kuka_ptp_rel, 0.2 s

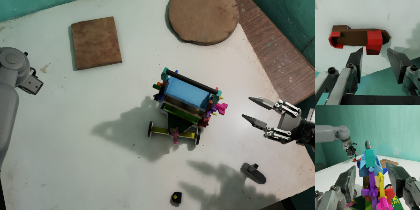R joints -43 17 -16 111 63 19 -31, 426 -70 252, 38 93 0, 93 -38 1, 48. L joints 18 -34 10 -65 59 -21 68, 560 653 37, 27 44 -86, -90 43 -6, 37. Camera 183 140 922, 33 2 -94, 6 -100 0

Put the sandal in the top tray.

L: PTP_REL {A1 -0.09, A2 -0.09, A3 0.05, A4 0.17, A5 0.12, A6 0.04, A7 0.02}
L: GRIP(0.0)
